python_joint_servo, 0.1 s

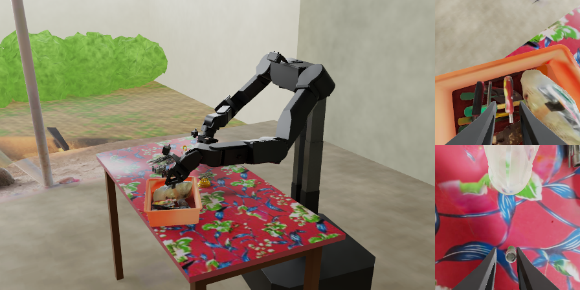R joints -28 40 57 -110 -45 -35 68, 390 -167 39, 36 16 -92, 36 -93 -2, 23. L joints 50 -18 -4 45 20 -40 -54, 669 270 124, 60 -35 -73, -50 -87 0, 28. Camera 993 1686 795, -32 -88 -34, -94 34 0
right.servo_j([-0.487, 0.693, 1.002, -1.922, -0.780, -0.608, 1.187])
right.gripper.move(0.023)
left.servo_j([0.874, -0.317, -0.071, 0.785, 0.346, -0.690, -0.941])
left.gripper.move(0.028)

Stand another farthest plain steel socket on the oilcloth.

right.servo_j([-0.574, 0.719, 0.949, -1.836, -0.850, -0.523, 1.191])
right.gripper.move(0.019)
